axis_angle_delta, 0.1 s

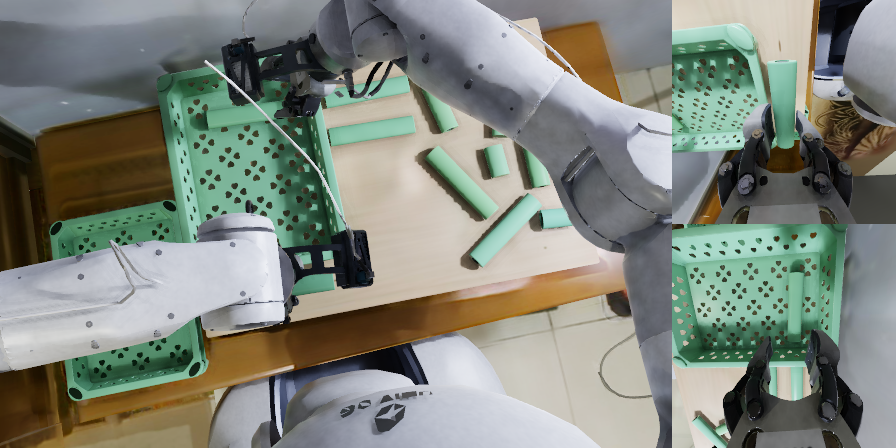R 515 43 332, 0 54 -84, 100 -1 -1, 47. L 258 84 330, -2 -10 -99, -100 6 1, 29. Camera 201 27 1153, 15 -3 -99, -20 -98 0

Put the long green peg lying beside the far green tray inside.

right position: -2.3 -5.8 0.5; rotation: -1.00 -0.01 -0.06 8.5; gripper: 4.7
left position: 6.7 0.5 -0.3; rotation: -0.16 -0.24 0.96 2.7; gripper: 0.0
